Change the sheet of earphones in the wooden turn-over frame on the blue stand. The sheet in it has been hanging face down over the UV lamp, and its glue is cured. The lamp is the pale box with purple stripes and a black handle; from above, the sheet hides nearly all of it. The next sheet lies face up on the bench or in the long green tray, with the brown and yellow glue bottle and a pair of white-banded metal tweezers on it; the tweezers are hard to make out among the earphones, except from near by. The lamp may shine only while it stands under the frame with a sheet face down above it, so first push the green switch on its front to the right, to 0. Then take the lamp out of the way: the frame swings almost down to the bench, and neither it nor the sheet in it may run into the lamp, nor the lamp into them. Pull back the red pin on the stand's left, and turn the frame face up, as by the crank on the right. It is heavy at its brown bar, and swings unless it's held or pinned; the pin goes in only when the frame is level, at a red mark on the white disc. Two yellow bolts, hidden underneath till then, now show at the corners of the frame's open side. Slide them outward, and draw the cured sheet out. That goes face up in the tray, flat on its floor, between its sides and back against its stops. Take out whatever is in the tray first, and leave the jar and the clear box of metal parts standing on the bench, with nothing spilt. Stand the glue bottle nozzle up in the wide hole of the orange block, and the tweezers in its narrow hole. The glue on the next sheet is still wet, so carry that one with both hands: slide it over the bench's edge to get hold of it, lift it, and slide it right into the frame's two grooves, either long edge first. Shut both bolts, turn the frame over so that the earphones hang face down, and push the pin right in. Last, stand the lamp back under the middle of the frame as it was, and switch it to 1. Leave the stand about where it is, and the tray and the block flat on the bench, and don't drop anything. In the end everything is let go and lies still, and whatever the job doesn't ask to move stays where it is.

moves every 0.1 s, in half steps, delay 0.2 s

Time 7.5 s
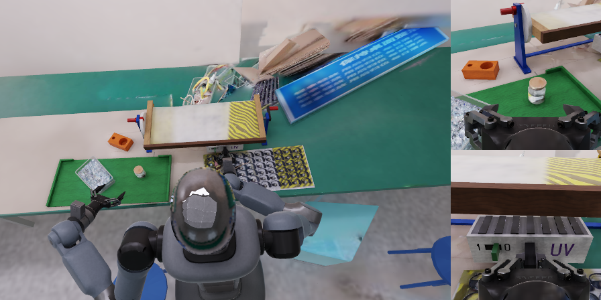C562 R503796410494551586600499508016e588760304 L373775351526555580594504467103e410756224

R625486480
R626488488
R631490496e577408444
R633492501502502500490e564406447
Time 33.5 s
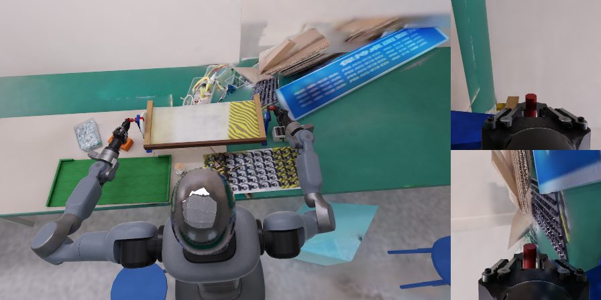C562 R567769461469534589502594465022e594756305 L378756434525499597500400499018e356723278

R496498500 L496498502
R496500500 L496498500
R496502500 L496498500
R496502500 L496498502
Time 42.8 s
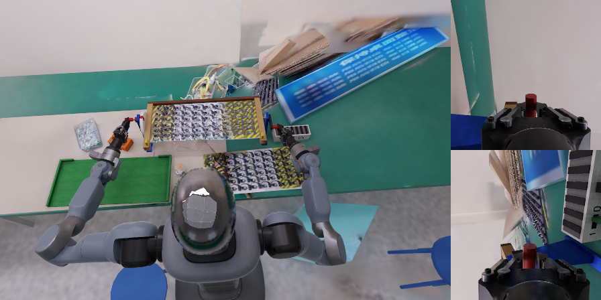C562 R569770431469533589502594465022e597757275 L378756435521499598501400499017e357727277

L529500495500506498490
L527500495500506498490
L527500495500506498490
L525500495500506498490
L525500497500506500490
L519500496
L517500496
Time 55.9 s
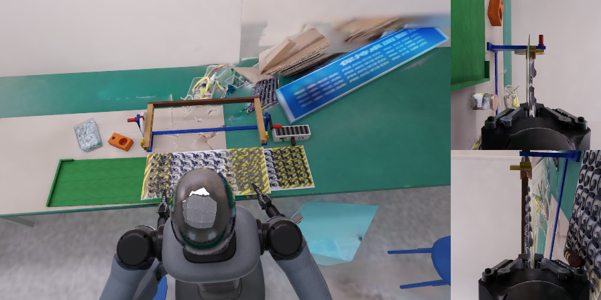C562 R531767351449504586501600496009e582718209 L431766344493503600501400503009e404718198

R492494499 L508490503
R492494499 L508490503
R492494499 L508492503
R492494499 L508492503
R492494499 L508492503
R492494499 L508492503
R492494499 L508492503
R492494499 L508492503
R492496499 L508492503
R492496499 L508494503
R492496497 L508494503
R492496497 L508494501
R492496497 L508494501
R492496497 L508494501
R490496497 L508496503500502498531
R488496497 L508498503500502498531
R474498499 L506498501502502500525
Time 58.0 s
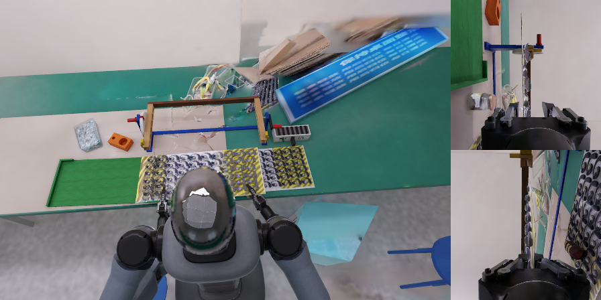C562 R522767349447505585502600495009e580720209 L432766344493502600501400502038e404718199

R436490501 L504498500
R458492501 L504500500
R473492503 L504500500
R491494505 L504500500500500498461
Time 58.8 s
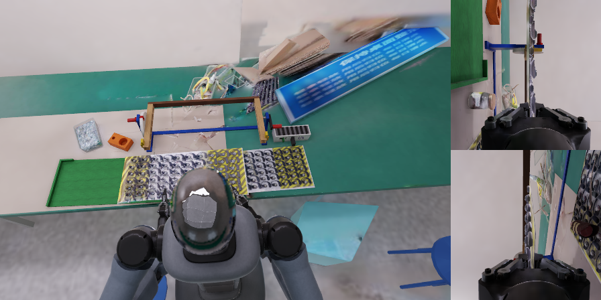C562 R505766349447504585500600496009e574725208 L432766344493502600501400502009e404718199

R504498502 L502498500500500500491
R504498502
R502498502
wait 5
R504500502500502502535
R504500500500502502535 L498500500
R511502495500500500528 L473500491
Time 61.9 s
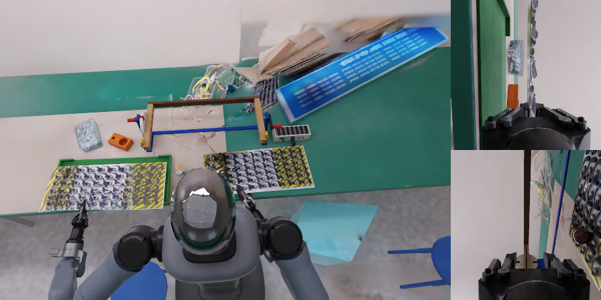C562 R513765345448503585500600496043e579718207 L332787339497501600500400501009e376719220

L494492503
L494492501
L492492503
L492490503
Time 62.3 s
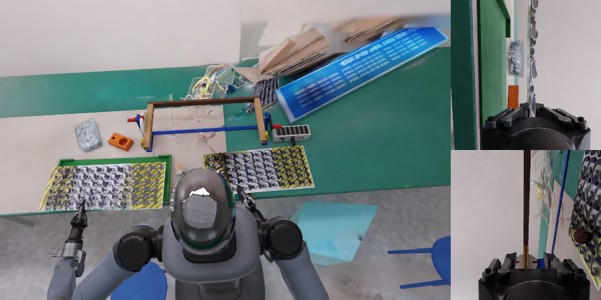C562 R513766345448503585500600496043e579717207 L331788339497501600500400501009e374718221

L494490503
L494490503
L494490503
L494490503
L494490503
L494490503
L494492503
L496494504
L496496502
L498496502
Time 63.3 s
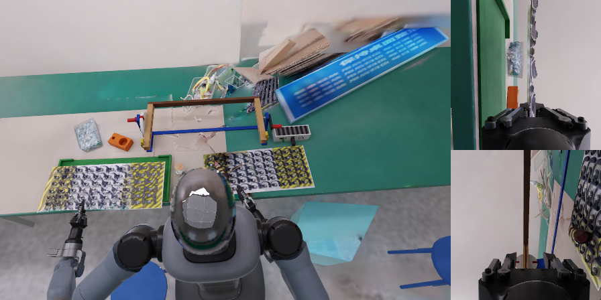C562 R513766345448503585500600496043e579717207 L331787339497500600500400500009e374718221

hold
hold
hold
hold
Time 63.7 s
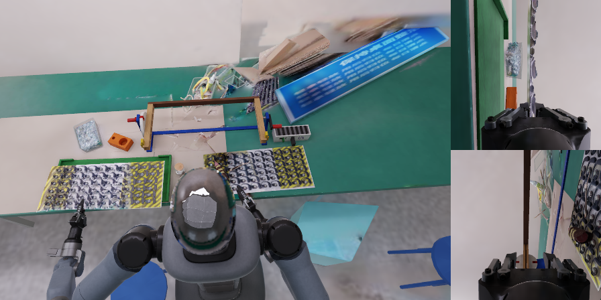C562 R513766345448503585500600496043e579717207 L330786339496500600500400500009e374718221

L500512496
L501522490
L502540482
L499552476e494518517
L499556474496500500491e492518519
L497556475
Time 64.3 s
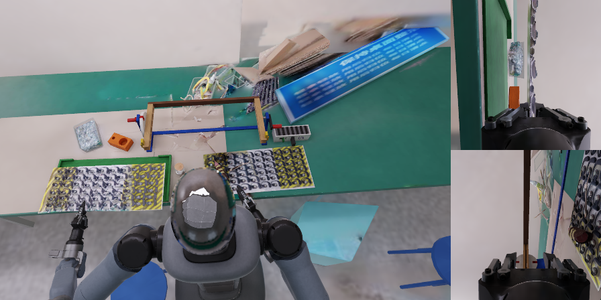C562 R513766345448503585500600496043e579717207 L331790338497499600501400499009e374721222

L498548482
L498546484
L499538490
L498530496e494512517
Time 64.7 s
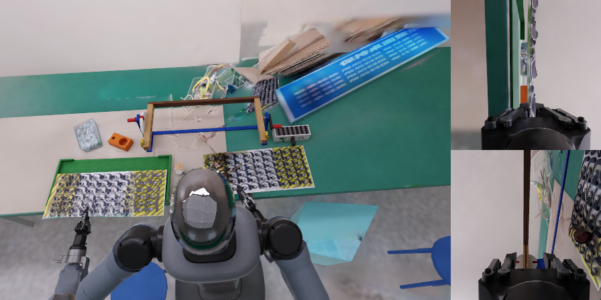C562 R513766345448503585500600496043e579717207 L331801333497501600501400501009e374726226

L500516498e493502511
L500508498
hold
hold
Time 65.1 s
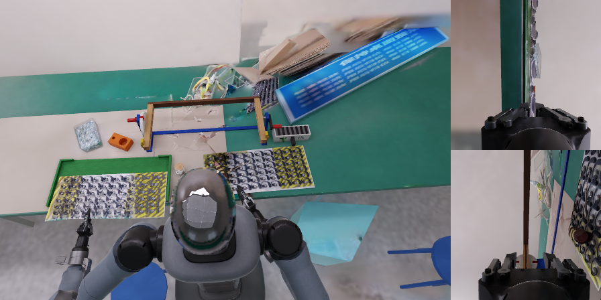C562 R513766345448503585500600496043e579717207 L331806333497501600501400501009e374730228

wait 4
L502502496498500500517
L501502494498500500517
L501502472498500500514
L502502450500500500505
L503508422
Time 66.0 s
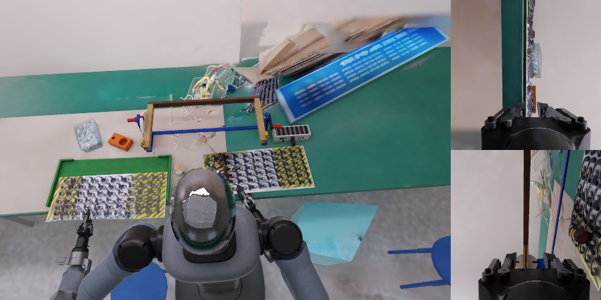C562 R513766345448503585500600496043e579717207 L331806332497501600500400501021e374729228

L501510403
L525512422486498500474
L550512449474498499474
L585500481468500496484
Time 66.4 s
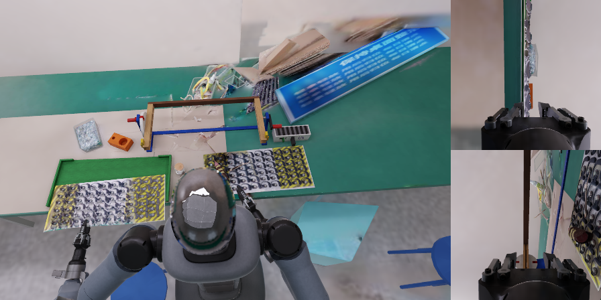C562 R513766345448503585500600496043e579717207 L332806317497502600501400502020e376725223

L605504497462502498490
L595502518470504495488
L572500536481504494487e503456488
L538500553490504497486e500492498
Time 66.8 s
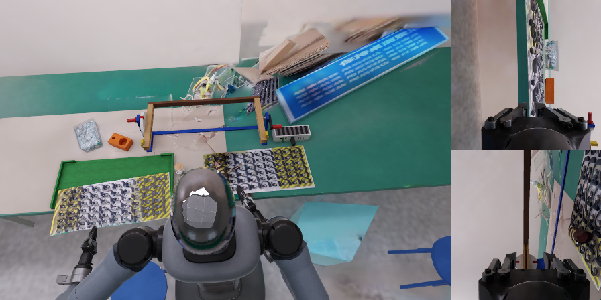C562 R513766345448503585500600496043e579717207 L344806312493524597501403524014e376706215

L518502558498504498485
L505504547
L504502535
L504504515
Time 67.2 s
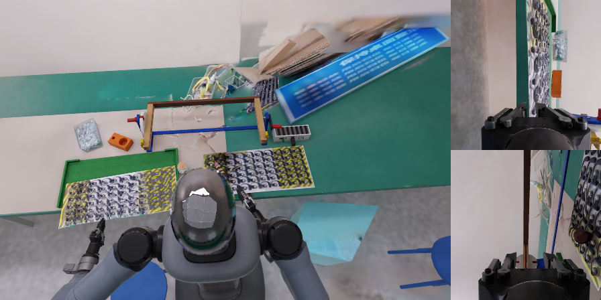C562 R513766345448503585500600496043e579717207 L350806322495529596499404529015e375703215

L506504505
L504504500
L504504500
L504504500
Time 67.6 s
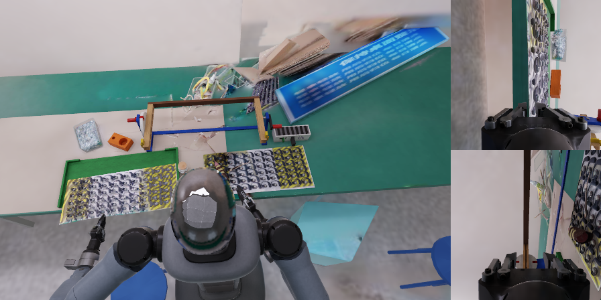C562 R513766345448503585500600496043e579717207 L350806325496529596499404529014e374704216

L506504501
L504504500
L504504498
L504504498
L502504498
L502504498
L502504498
L502504498
L502506498498500500524
L502506498498500500524
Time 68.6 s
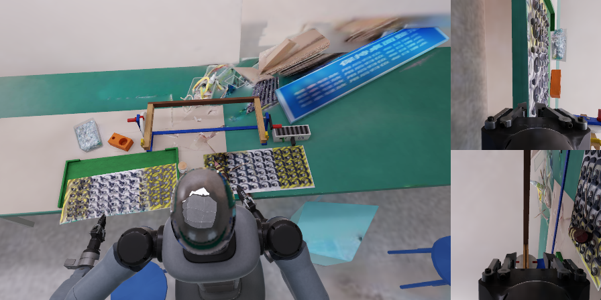C562 R513766345448503585500600496043e579717207 L350806325496529596499404529014e374704216

L502500500500500500519
L498498502502500500506
L499498492
L498498482
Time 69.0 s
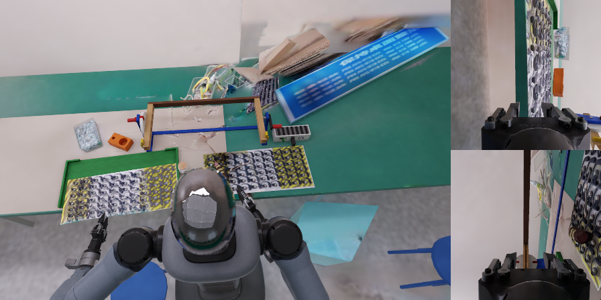C562 R513766345448503585500600496043e579717207 L351807325497531595499405531036e374704216

L498498462
L500500448
L499502454
L497500470
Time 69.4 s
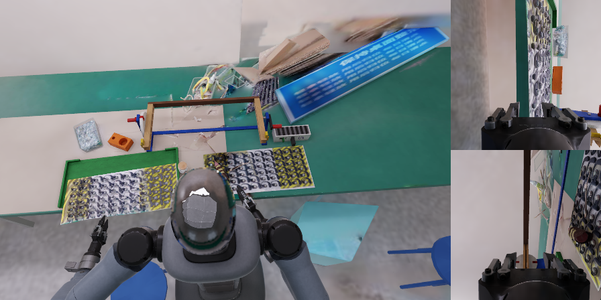C562 R513766345448503585500600496043e579717207 L352806322498530595500404530037e375703215

L507496487500494502462
L521496496500492502462
L542492507502492498474
L553492510502490498494e538510468
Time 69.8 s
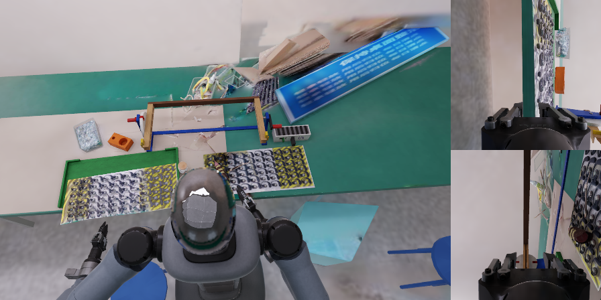C562 R513766345448503585500600496043e579717207 L354807315496531595500405531025e377702213

L555494514502488498500e542514466
L550490522504488500500
L531492532502494500500
L512496534
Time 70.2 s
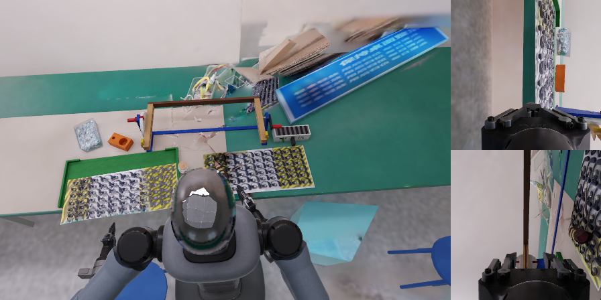C562 R513766345448503585500600496043e579717207 L365807317489531594498405531000e383703207

L498494522
L495494508
L494496499
L494496499
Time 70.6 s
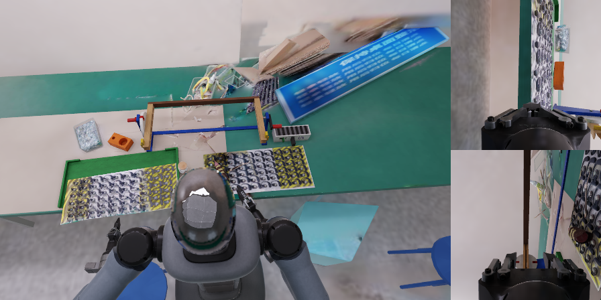C562 R513766345448503585500600496043e579717207 L368807322488531594497405531000e384705207

L496498500
L496498500
L496498500
L494498499
L496498500
L496498500
L496498500
L496498500
L496498500
L496498500
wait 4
L499500512
L496500522
L496498538
L495498550
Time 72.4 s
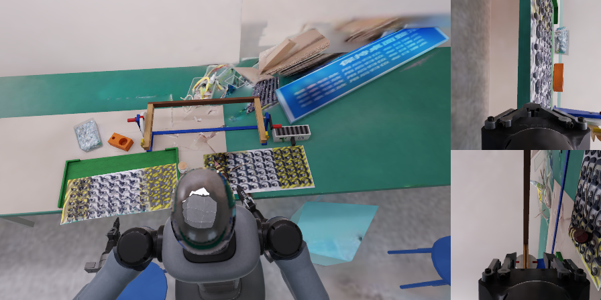C562 R513766345448503585500600496043e579717207 L367807323487531594497405530000e384706207

L496496558
L496496558
L495496560e494532515
L495496562e494534515
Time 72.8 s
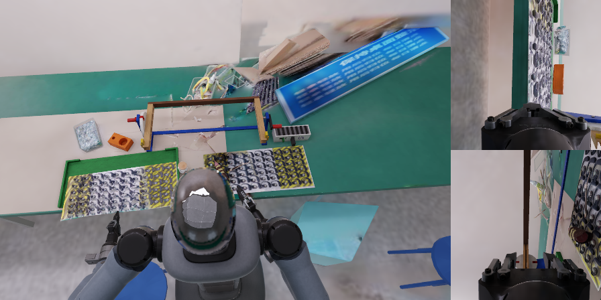C562 R513766345448503585500600496043e579717207 L365807332487531594497405531000e382709210

L493494562
L493498560
L497498546
L499502530
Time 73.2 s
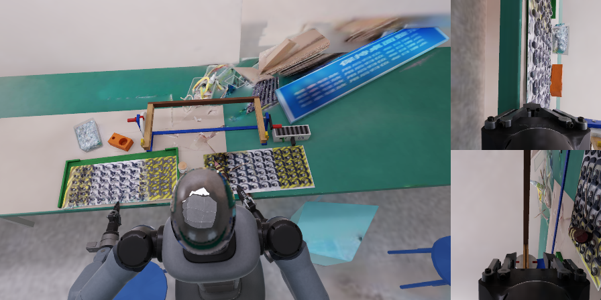C562 R513766345448503585500600496043e579717207 L364806345487530594497405530000e380715214

L500502514
L502502504
hold
hold
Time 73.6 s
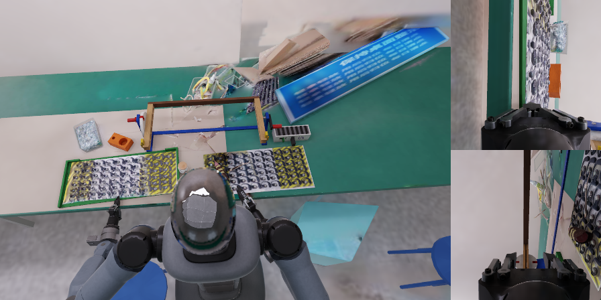C562 R513766345448503585500600496043e579717207 L363806350487530594497405530000e378718217

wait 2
L501502506
L501502512
L499500508
hold
L501494488
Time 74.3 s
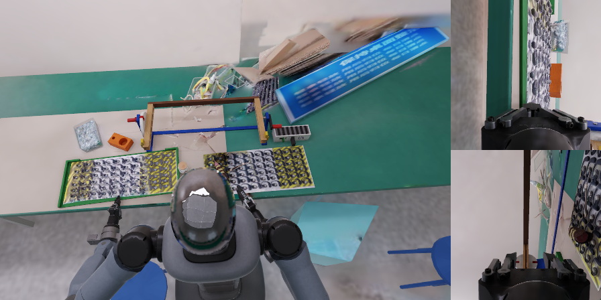C562 R513766345448503585500600496043e579717207 L363806351487530594497405530000e378718217

L505490474
L500484450499502506500
L491480435499506510500
L456488445493514527528
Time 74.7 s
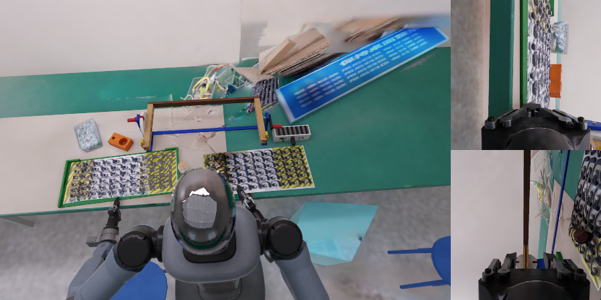C562 R513766345448503585500600496043e579717207 L363805347487531594498405531000e378715216

L424494461489520543528e483458504
L398496475486522553522e474466517
L388500478484524557506
L385498481483526559500
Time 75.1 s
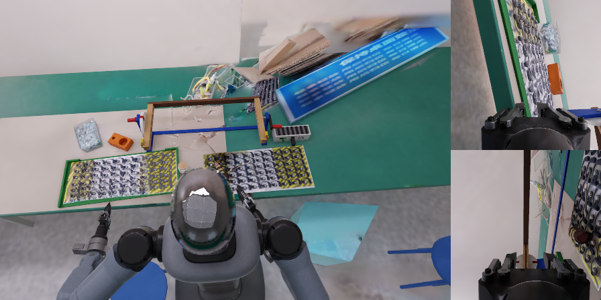C562 R513766345448503585500600496043e579717207 L353803338491533594524409534024e376706215

L384502479483526559500
L386502477484526557500e474488531
L384500477484526557500e477496530
L382498479485526559500
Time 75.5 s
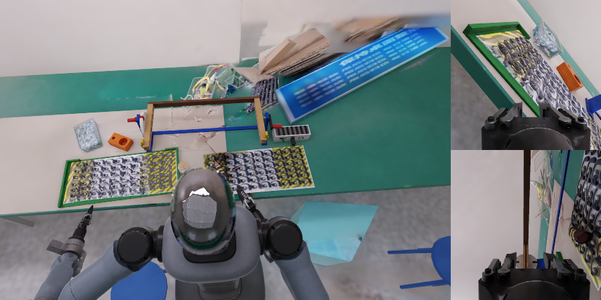C562 R513766345448503585500600496043e579717207 L334803335494540592561429535027e369700221

L381498481485526559500
L384500479486524557500
L388502480484524555500
L412506496487518541500
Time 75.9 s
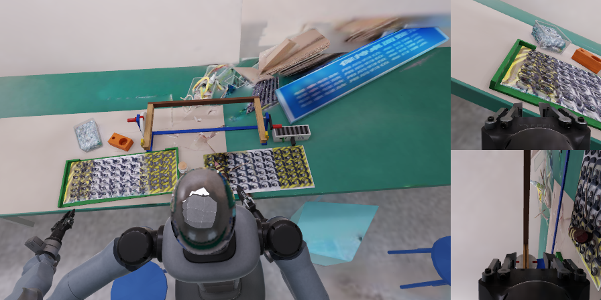C562 R513766345448503585500600496043e579717207 L311802331494547588591466525027e363699229

L434508515491512529500e484522536
L466512536494506515500e489528531
L478510552
L495512546
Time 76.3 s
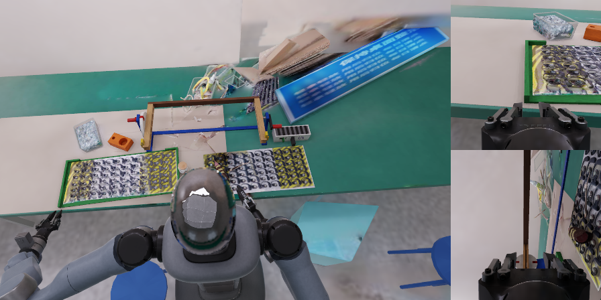C562 R513766345448503585500600496043e579717207 L293804332490553584599499512027e358701239

L495510532
L496506514500500500472
L498500504500500500472
L498502498500500500483
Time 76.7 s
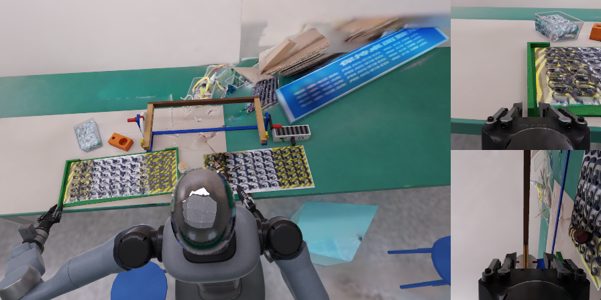C562 R513766345448503585500600496043e579717207 L291806340490552585599500512022e356705244

L500502498500500500490
L500502498500500500490
L500502498500500500490
hold
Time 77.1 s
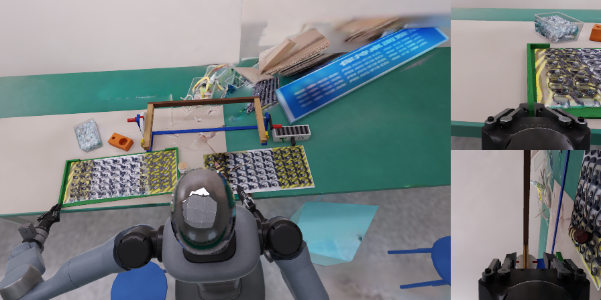C562 R513766345448503585500600496043e579717207 L291806341490552585599500511010e356706245

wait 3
L490502499
L480502500500502500490
L462502500498506500490
L448502498498506500490
L438502495498506502490
L438500493500504502490
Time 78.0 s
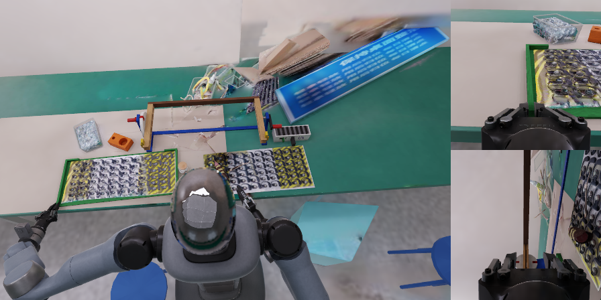C562 R513766345448503585500600496043e579717207 L287806342495551586600499507010e356711249

L444500494500500502490
L454500493500498502490
L471500493
L483500492
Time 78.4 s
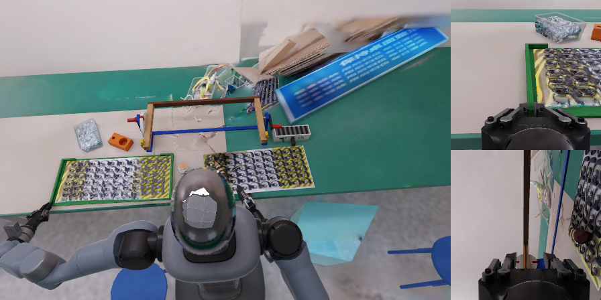C562 R513766345448503585500600496043e579717207 L280806343499552586600499501010e357722260

L493500493
L496500496
L496502496
hold
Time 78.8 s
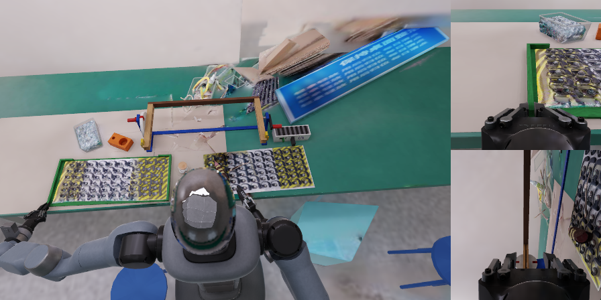C562 R513766345448503585500600496043e579717207 L276806342498552586600500502010e357725265

hold
hold
hold
L498500498498500500522
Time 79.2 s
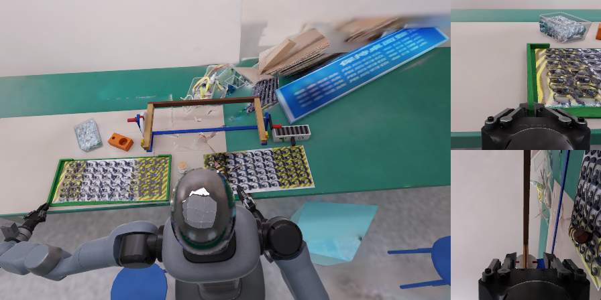C562 R513766345448503585500600496043e579717207 L276806342498552585600500502010e357725266

L498500500500500500522
L500500500500500500518
L504500502500500500506
L506500503
L505496507
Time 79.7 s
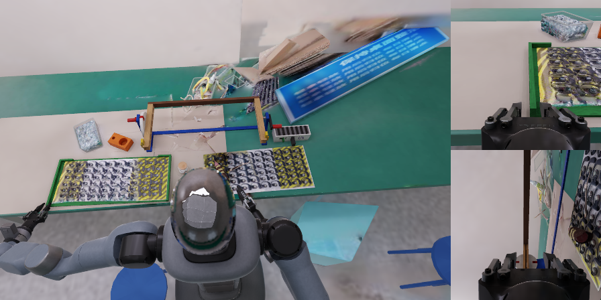C562 R513766345448503585500600496043e579717207 L275806341497552585600500503030e357726266

L503496506e501502508
L501478506
L502460504e490460467
L531442513502512498500
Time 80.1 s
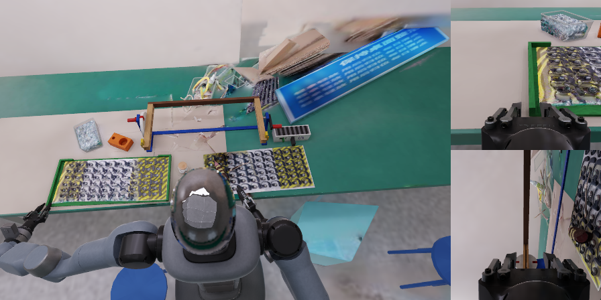C562 R513766345448503585500600496043e579717207 L276806341497553585600500504030e357724264

L562436521503520494500
L605452534505534492535
L640474544507544491535
L650480545509546489524
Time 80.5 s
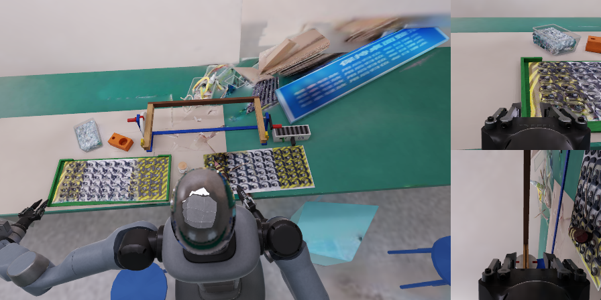C562 R513766345448503585500600496043e579717207 L282793343505550586600499495036e354713256

L648474546509546489507
L646472546511546491500
L648476544511546493500e502510502
L648478542513544493500e502512502
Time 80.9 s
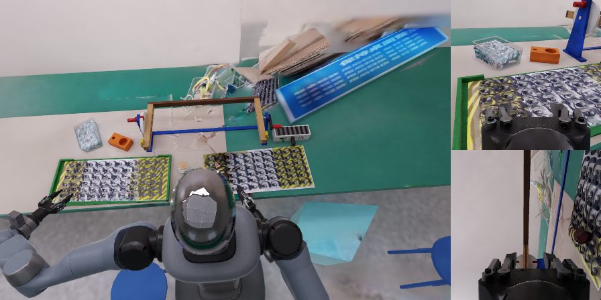C562 R513766345448503585500600496043e579717207 L311789351535544583593494463065e354709256

L648470546517542494500
L651478539514542498500
L651478537516542502500
L653478535518540504500
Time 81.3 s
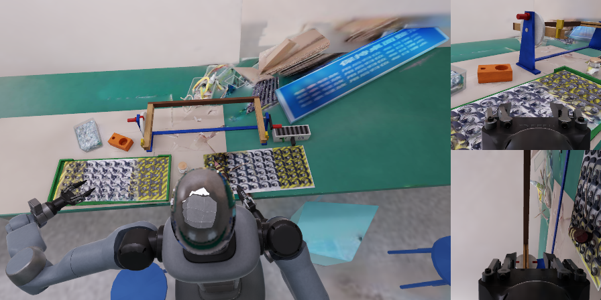C562 R513766345448503585500600496043e579717207 L339785359560536571577496436065e354711257

L651478533517540506500e506522503
L654480529517540510500e506524501
L651476533521536510500
L656478527520536516500
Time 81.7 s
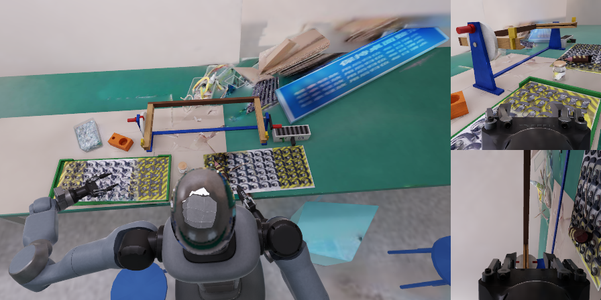C562 R513766345448503585500600496043e579717207 L369783366577533555556508417065e354712259

L657484519518536520500
L659484518517538524500e507530513
L657488517515538526500e512552517
L659486522517538526500
